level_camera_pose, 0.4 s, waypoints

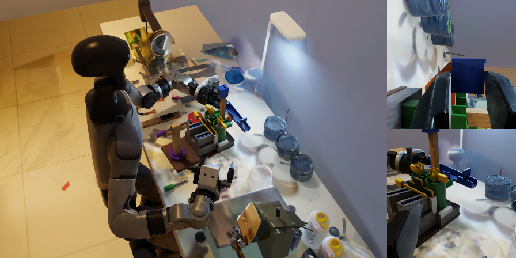R 71 854 635, 32 2 95, 95 0 -32, 69. L 111 930 942, 84 6 -54, 4 -100 -6, 22. Camera 1028, 0 75 67, 100 0 0
R518713409532502595595500468069 L528733486584506446504400494022

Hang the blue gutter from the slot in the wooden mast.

R518713409532502595595500468070 L527733485584505446503400495000
